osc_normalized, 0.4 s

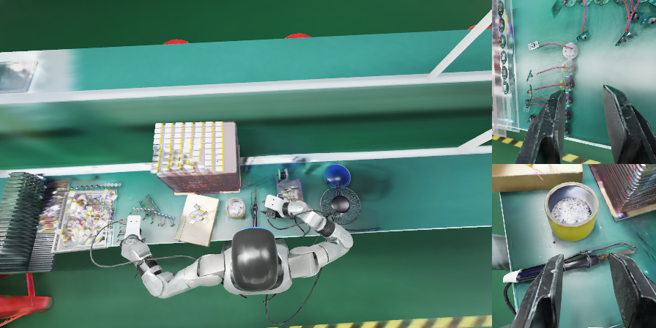R 212 -45 137, 23 74 -64, 95 -30 0, 33. L 159 511 47, 48 34 -81, 1 -92 -39, 26. Camera 17 19 1101, 37 0 -93, -4 -100 -2

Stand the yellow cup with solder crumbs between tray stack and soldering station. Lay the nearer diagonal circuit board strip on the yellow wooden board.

[-0.014, 0.122, -0.033, -0.041, 0.009, 0.026, 0.23, 0.044, -0.116, -0.003, -0.082, -0.048, 0.265, 0.39]
